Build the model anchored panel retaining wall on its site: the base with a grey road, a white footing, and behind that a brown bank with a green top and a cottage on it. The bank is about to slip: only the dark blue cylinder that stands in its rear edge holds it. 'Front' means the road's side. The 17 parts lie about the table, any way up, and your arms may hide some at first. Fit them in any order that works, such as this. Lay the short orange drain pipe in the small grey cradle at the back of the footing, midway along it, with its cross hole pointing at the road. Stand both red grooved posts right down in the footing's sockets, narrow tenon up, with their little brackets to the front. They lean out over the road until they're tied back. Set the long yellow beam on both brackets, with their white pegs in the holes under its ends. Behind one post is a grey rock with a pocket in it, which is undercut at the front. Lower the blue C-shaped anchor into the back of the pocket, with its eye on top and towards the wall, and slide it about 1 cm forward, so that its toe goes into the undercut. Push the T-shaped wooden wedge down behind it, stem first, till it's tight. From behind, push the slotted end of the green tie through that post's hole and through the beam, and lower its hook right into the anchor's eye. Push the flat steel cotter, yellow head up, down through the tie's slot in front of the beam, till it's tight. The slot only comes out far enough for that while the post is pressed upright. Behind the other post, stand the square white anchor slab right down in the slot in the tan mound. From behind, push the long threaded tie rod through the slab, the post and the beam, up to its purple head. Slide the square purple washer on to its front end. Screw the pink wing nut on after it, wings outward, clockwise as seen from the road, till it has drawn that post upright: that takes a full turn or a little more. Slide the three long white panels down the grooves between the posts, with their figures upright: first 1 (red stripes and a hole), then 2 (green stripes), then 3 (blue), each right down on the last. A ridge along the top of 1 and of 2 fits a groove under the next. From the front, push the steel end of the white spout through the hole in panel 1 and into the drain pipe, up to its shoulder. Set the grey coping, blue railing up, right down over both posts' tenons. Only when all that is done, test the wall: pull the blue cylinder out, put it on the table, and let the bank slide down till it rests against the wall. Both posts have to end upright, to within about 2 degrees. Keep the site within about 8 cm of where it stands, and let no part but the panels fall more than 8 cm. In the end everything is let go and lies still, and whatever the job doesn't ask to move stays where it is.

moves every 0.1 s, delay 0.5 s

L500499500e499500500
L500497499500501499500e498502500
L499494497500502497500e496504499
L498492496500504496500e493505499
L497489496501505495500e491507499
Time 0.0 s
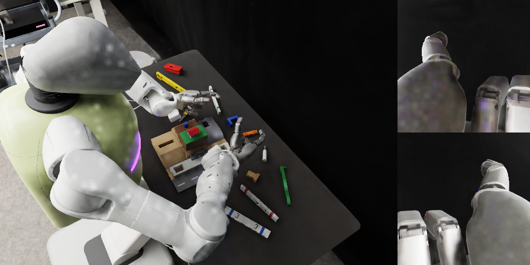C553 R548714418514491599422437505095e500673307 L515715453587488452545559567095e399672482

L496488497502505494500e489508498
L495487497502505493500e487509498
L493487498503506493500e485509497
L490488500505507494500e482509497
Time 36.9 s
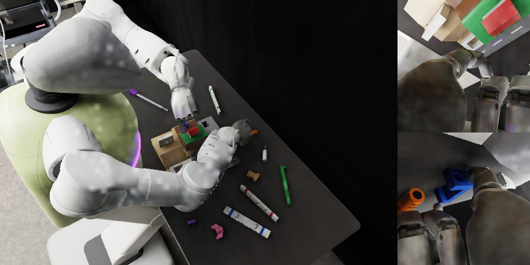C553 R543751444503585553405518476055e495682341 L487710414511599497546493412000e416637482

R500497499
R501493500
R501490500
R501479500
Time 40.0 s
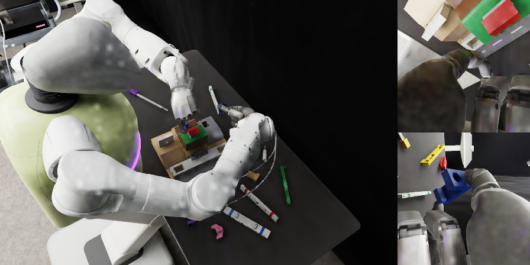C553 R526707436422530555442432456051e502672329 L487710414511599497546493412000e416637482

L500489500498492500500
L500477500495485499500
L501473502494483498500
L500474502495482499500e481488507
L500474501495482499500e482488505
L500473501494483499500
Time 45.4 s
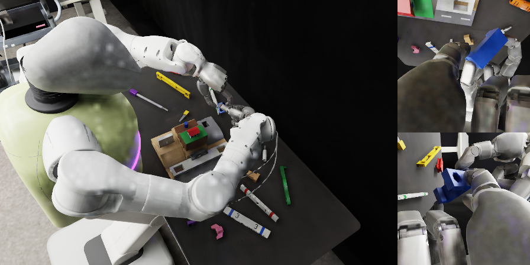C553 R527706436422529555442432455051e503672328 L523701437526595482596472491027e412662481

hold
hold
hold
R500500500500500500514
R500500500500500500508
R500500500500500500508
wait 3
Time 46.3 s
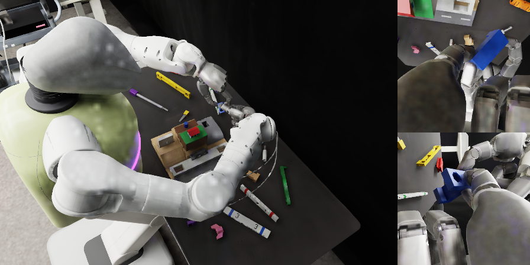C553 R527706436422529556442432455051e503672328 L523701437526595482596472491021e412662481

R499501500500500500515
R499501499500500500515
R504499495500500500508
R510497493
R512496493
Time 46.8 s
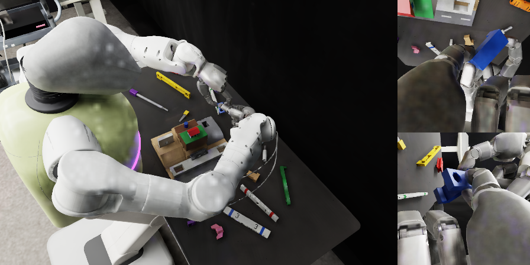C553 R527706436422529555442432455053e503672328 L523701437526595482596472491021e412662481

R510496494
R509497494e504490499
R509497495e504489499
R509497495
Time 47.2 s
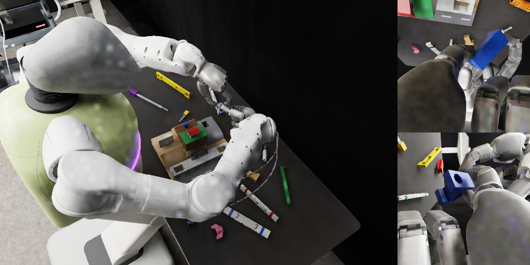C553 R527706434422529555443432454067e503672328 L523701437526595482596472491021e412662481

R505498497
R507485496
R510471494
R508480496
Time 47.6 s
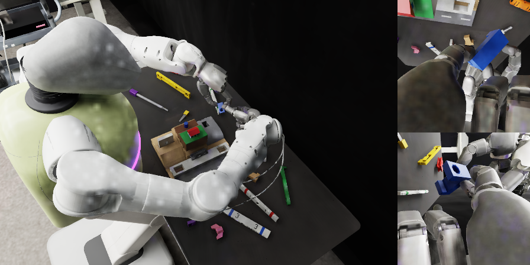C553 R531705432422529555443432454067e504669328 L523701437526595482596472491021e412662481

R503495498e502493498
Re502495499
hold
hold
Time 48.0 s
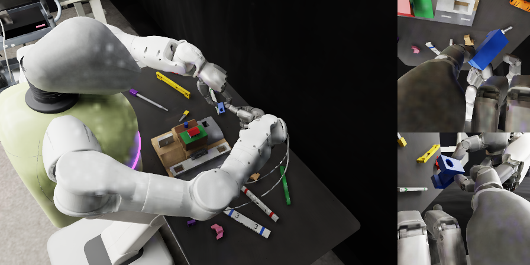C553 R534700430422529555443432454067e505667327 L523701437526595482596472491021e412662481

hold
L498507502495498502490e498505499
L492526508484492508490e491518497
L484547515472486515490e483532494
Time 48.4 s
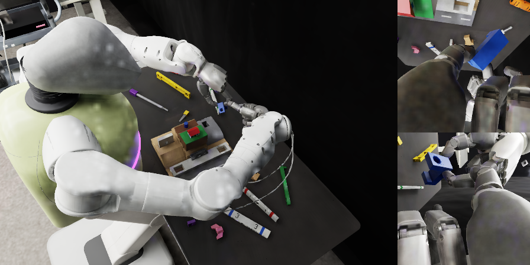C553 R535697429422529555443432454067e506664326 L523701437526595482596472491020e412663481

L476559521464482518490e476539491
L471561525464479517490e472537490
L472554524470480513490e473530490
L480535516481487508490e482518493
L492513506492496503490e494507497
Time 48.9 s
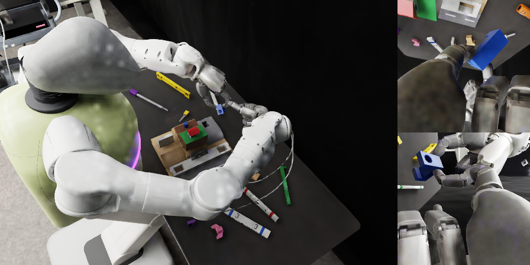C553 R535697429422529555443432455067e506664326 L521708439521592468598479504020e409668480

hold
hold
hold
hold
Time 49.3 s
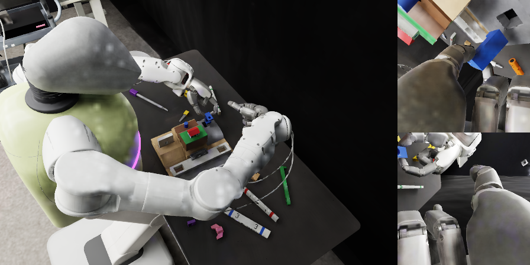C553 R535697429422529555443432455067e506664326 L510731449517573433594510534020e399681477

L500501499
L499503499501501501490
L499503499
L500502500
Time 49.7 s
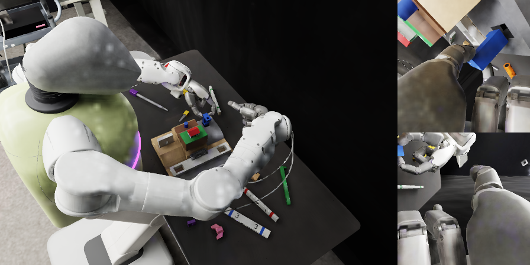C553 R535697429422529555443432455067e506664326 L509733450517570431593512535020e398683476

L500503500
L500503500
L500503500
L500504499
L500503499
L500503500
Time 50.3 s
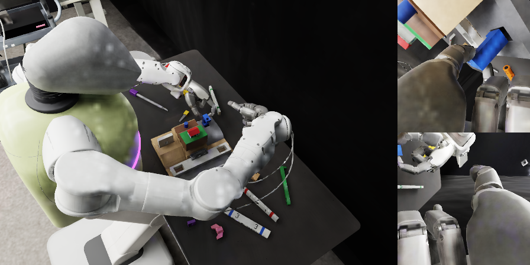C553 R535697429422529555443432455067e506664326 L509734450516571431593513534020e398683476

L500504500
L500504499
L500504499
L500504500
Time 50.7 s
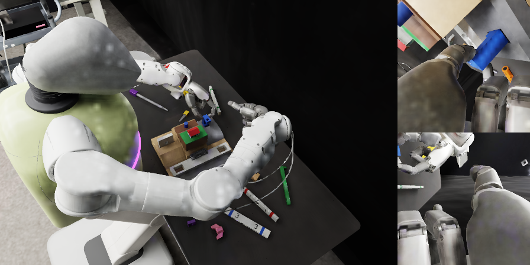C553 R535697429422529555443432455067e506664326 L509736450516571431593513535020e399683476

L500504500
L500504500
L500503499
L500503499
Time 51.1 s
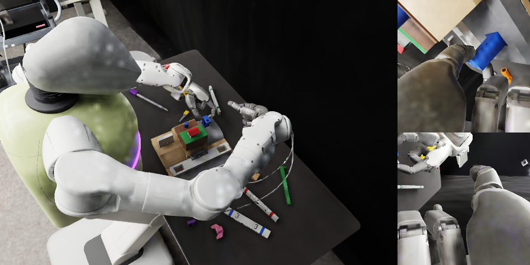C553 R535697429422529555443432455067e506664326 L509737450516571431593513534020e399683475

L500504500
L499504500
L500504499
L500503499
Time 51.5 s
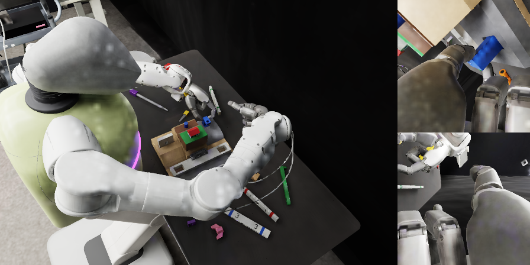C553 R535697429422529555443432455067e506664326 L509738450516571431593513534020e400684475

L500502500
L500503500
L500503499
L500502499
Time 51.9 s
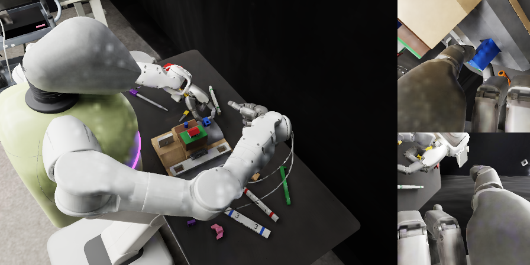C553 R535697429422529555443432455067e506664326 L509740450516571431593513534020e400684474

L499502500
hold
hold
hold
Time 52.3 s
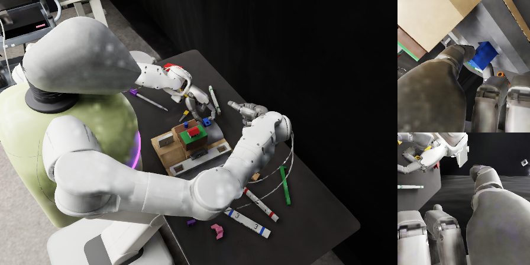C553 R535697429422529555443432455067e506664326 L509741450516571431593513534020e400685474

hold
L500500499
L501499498
L501500497
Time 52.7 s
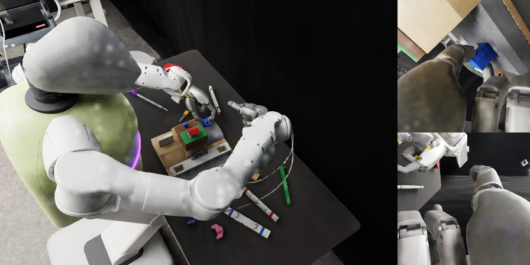C553 R535697429422529555443432455067e506664326 L509741450516571431593513535020e401685474

L502500496
L502500497
L501500497
L501500497
L501500497
L502500496
L502500496
L501500497
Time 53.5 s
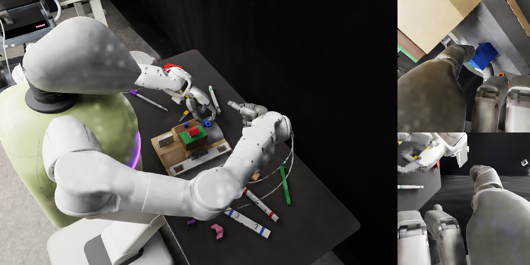C553 R535697429422529555443432455067e506664326 L510741449516571431593513535020e401685473

hold
hold
hold
hold
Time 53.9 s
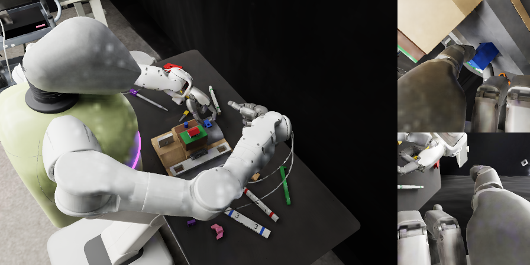C553 R535697429422529555443432455067e506664326 L510741448516571431593513535020e401685473

L500500499500500500514
L500500499500500500508
L500500500500500500507
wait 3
L499500501500500500510
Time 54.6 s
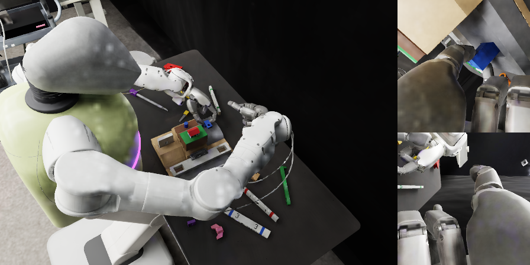C553 R535697429422529555443432455067e506664326 L510741447516571431593513535022e401685473

L499500502500500500510
L500492504500500500506
L501483505
L502479506
L502479506
L501488504
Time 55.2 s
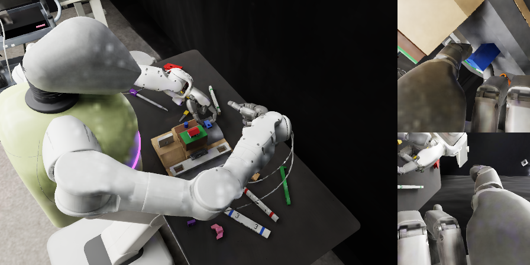C553 R535697429422529555443432455067e506664326 L510741447516571431593513534030e401685473

L500497502
hold
hold
hold
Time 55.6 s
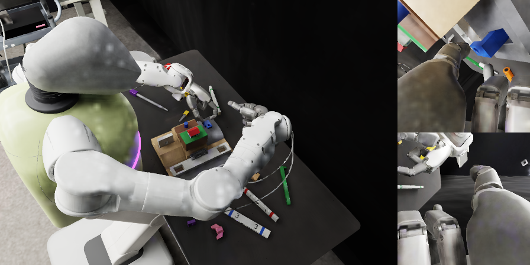C553 R535697429422529555443432455067e506664326 L510735449515571431593513534033e400683475

R500502500e500500500
R500506498499500498500e500501499
R501511496497499495500e500501498
R502517494495499492500e500501497
R502521492493498490500e500501496
R503525489492498488500e500501495
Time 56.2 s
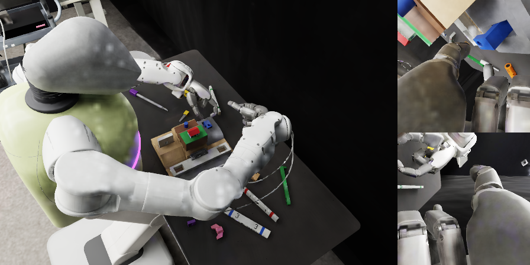C553 R535697429422529555443432454067e506664326 L510733449516571431593513534033e400683476

R504528487492497487500e500502493
R505530484492496485500e499502493
R506531482491495483500e499502492
R508531480490494482500e499501492
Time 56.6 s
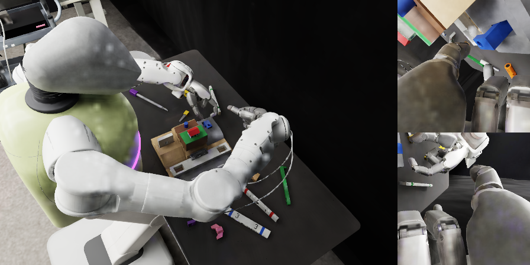C553 R536703427424539552437435457067e506664325 L510733449516571431593513534033e400683476

R508530479490493481500e499501492
R509529478490492480500e499502491
R510528478491490480500e499502492
R510525478491489480500e499501492
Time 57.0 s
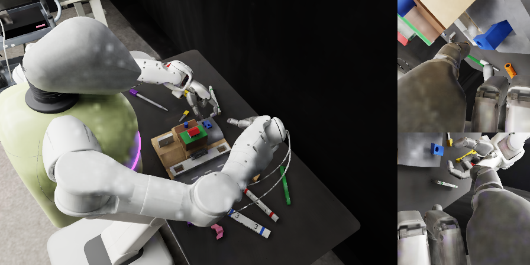C553 R538715421433561542426445461067e505664322 L510733449516571431593513534033e400683476

R510523478491489480500e499501491
R510520479491488481500e498502491
R510518480491487481500e498502492
R509516482492486482500e498501491
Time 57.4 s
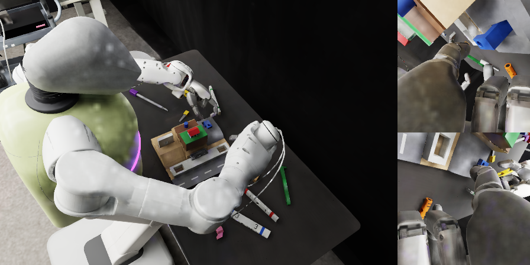C553 R542727412451584524417463459067e505665319 L510733449516571431593513534033e400683476

R507513483492486483500e498501491
R506511484493486484500e498501491
R505510486493486486500e498500492
R504508488493487487500e499500494
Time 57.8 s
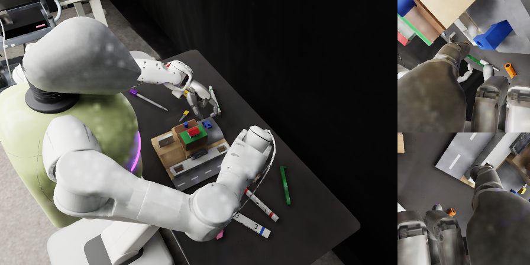C553 R546736403476597505417482448067e504666315 L510733449516571431593513534033e400683476

R503506491494488489500e498501494
R502505492495489491500e498501494
R501504493496491492500e499500495
R501504494497493493500e499500496
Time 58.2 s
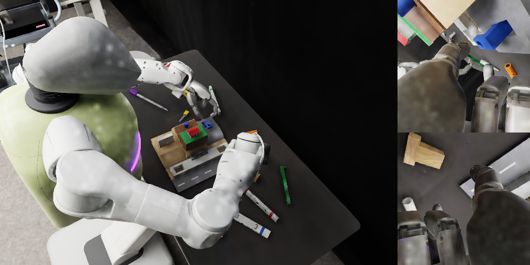C553 R550742396502600491427495432067e504666311 L510733449516571431593513534033e400683476

R500503496498495495500e499500497
R500502498498497498500e500500499
Re500501500
hold
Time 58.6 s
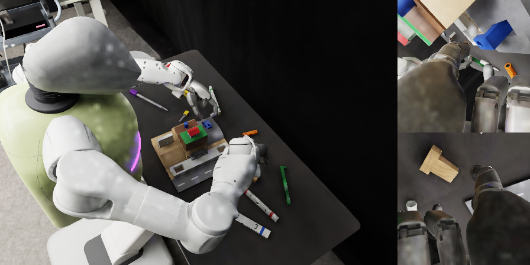C553 R551744392520597485439500420067e503666309 L510733449516571431593513534033e400683476

hold
hold
hold
R500502500500500500471
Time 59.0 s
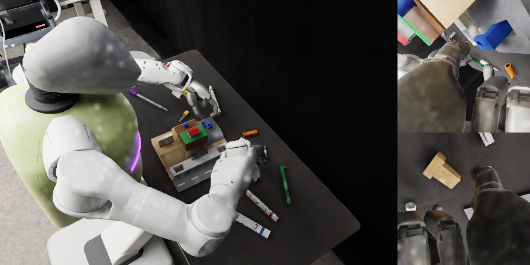C553 R551745391526595484445501417067e503666308 L510733449516571431593513534033e400683476

R500504500500500500471
R500508499500500500488
R501512499e503496505
R501512499500501499493e503495506
R503508500501501499493
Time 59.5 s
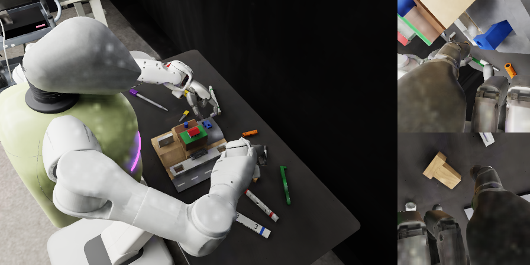C553 R551745391526595483445501417060e503666308 L510733449516571431593513534033e400683476

R501508500501500500492
R500508500
R500504500
Re502495503
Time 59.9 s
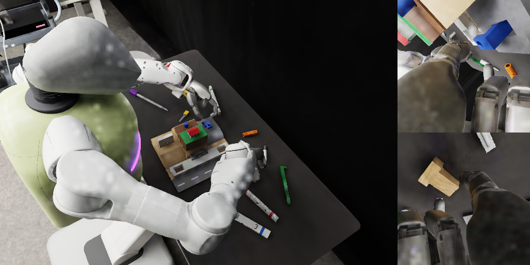C553 R551749390526595483444500417037e503666309 L510733449516571431593513534033e400683476

R500500501500500500473e502495503
R501499501500500500472
R500500500500500500483
R500500500500500500483
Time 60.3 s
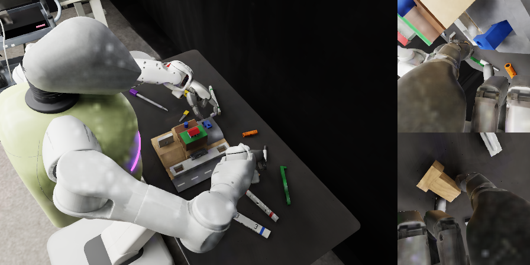C553 R552752390527595483444501417028e503667311 L510733449516571431593513534033e400683476

R500500500500500500483
R500498500
R500496500
R501493500
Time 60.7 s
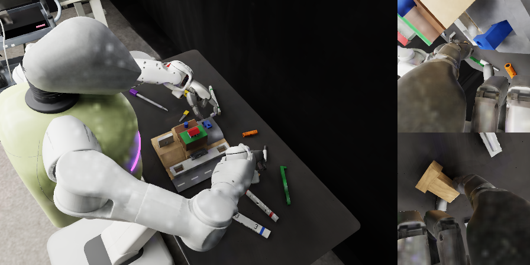C553 R551752390527595483444501417020e504665311 L510733449516571431593513534033e400683476

R501490500
R493482495502504507490
R486476489503507514490
R485473487503507515490
R484473488503507515490
R484473488503508516490
R484473487504508516490
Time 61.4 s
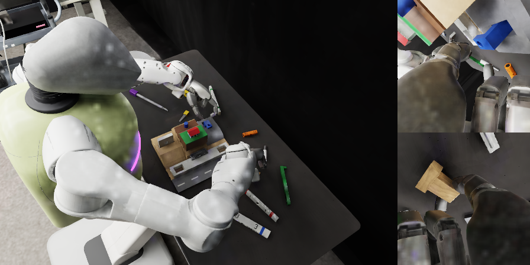C553 R551749390524596484443500418020e504664310 L510733449516571431593513534033e400683476

R484474487504507516490
R485474487503507516490
R492484493502504509490
R499496498
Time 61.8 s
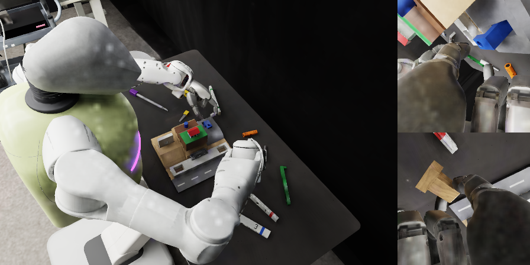C553 R544738385500599487436490424020e503659302 L510733449516571431593513534033e400683476

hold
hold
hold
R499500501e500500500
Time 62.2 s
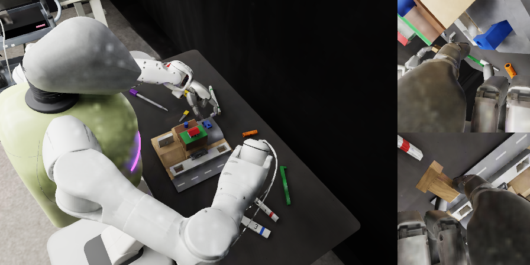C553 R537727380476597493432478430020e501656295 L510733449516571431593513534033e400683476

R497500502501501502490e500500501
R495500505502502504490e500501502
R494500507502503505490e501502503
R491500510503504506490e501502503
R489500512504504508490e501503504
R488499513505505510490e501504504
R486498515505506511490e501504505
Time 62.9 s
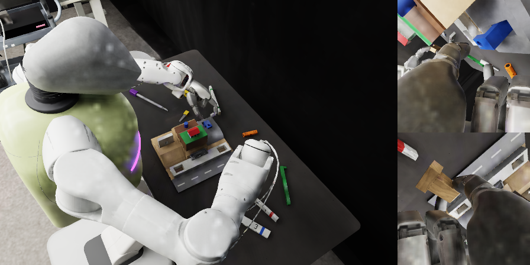C553 R536727381473596494432477430020e501656295 L510733449516571431593513534033e400683476

R485497517505507513490e502504506
R485496519506507514490e502504507
R485495520506508515490e501505506
R484493520506509516490e501506507
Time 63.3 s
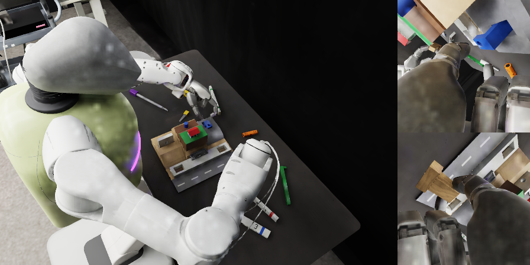C553 R532727385463593501431473433020e502657296 L510733449516571431593513534033e400683476

R484492521506509517490e501505507
R485491522506509518490e501506508
R486489522505509519490e501506508
R487487522505510520490e501506508
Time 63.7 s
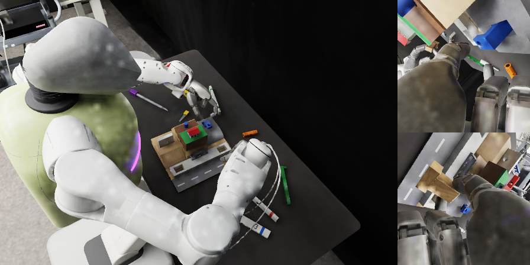C553 R525725393446583514430465438020e502659299 L510733449516571431593513534033e400683476

R488487522505510521490e501507508
R490486521505510521490e500507508
R492485521505510522490e500507508
R494485521505509522490e500507509
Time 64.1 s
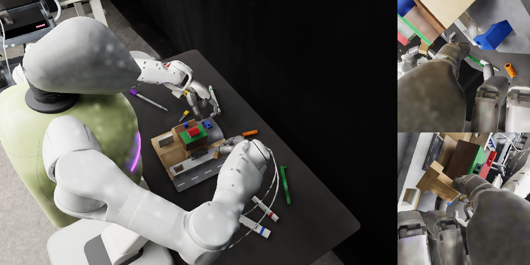C553 R519721402429564529433451443020e503661302 L510733449516571431593513534033e400683476

R495484520505509522490e500507509
R497484519504509522490e499507508
R499485518503508522490e499507508
R501484517504508523490e499507509
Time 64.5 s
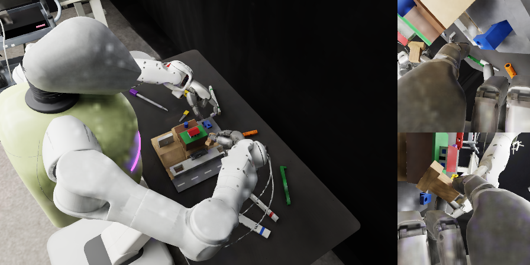C553 R514715411418535545443436448020e503664305 L510733449516571431593513534033e400683476

R503485515504508523490e499507508
R504487514503507522490e499507508
R505487513503506521490e499507508
R507487512504506520490e499506507
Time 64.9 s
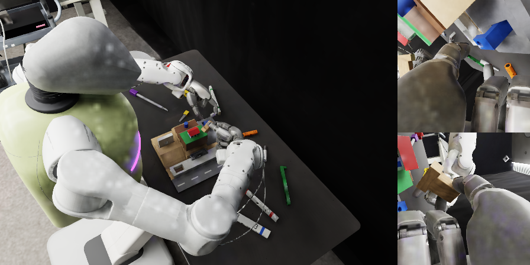C553 R512708420419504558461423450020e503667309 L510733449516571431593513534033e400683476

R507489510504506519490e498506507
R507491509503505518490e498506506
R508492508503504517490e498506506
R508492507503503516490e499505506
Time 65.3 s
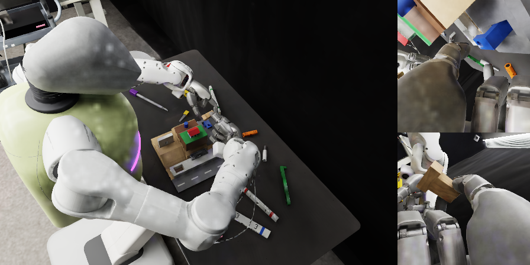C553 R514702426430474566483416449020e502670312 L510733449516571431593513534033e400683476

R508494506503503515490e499504505
R507495505502503513490e499504504
R506496504502502511490e499503503
R506496503502502509490e499503503
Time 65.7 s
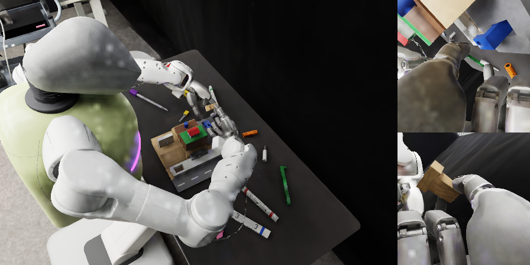C553 R517697430446452569502417445020e502673315 L510733449516571431593513534033e400683476

R504497502502502507490e499502502
R503498501501501505490e499502501
Re500501501
Re500500501
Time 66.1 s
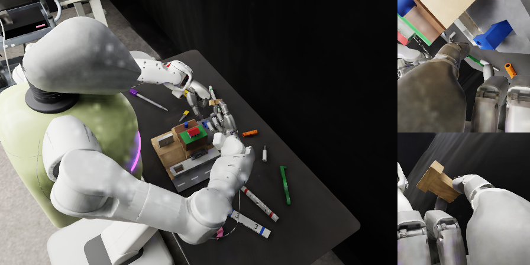C553 R521694432461439570517421441020e501674317 L510733449516571431593513534033e400683476

hold
hold
hold
hold
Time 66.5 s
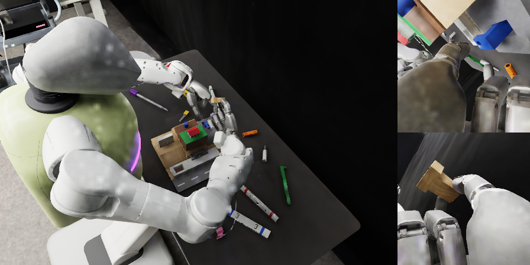C553 R522693433468435569523424439020e501675318 L510733449516571431593513534033e399682476

L488484500
L475468500
L470465502
L470466501
L470466502
L470465502
L470465501
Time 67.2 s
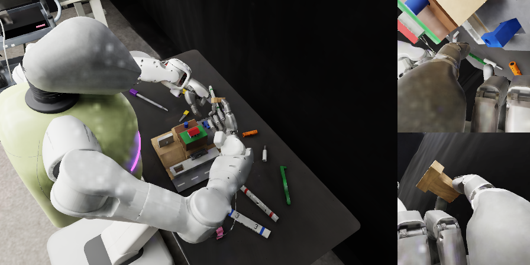C553 R522693433469435569523424439020e501675318 L507728449516570431593513534033e395681478

L470465501
L483481501
L496497502
hold
